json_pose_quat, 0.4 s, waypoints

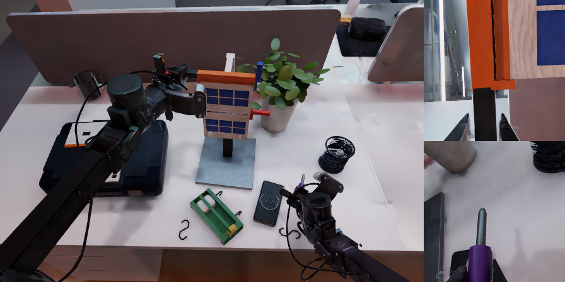R 383 -216 102, 87 -2 -50, -28 -84 -46, 15. L 511 100 415, 90 -44 -5, -5 2 -100, 15. Camera 4 -4 815, 61 6 -79, 5 -100 -3
{"right": {"position": [0.383, -0.216, 0.102], "rotation": [0.130, -0.829, 0.247, -0.485], "gripper": 0.015}, "left": {"position": [0.511, 0.100, 0.415], "rotation": [0.365, -0.386, 0.613, -0.585], "gripper": 0.015}}

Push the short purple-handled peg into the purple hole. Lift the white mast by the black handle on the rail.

{"right": {"position": [0.395, -0.162, 0.150], "rotation": [0.248, -0.777, 0.274, -0.510], "gripper": 0.000}, "left": {"position": [0.509, 0.100, 0.454], "rotation": [0.376, -0.382, 0.595, -0.599], "gripper": 0.000}}
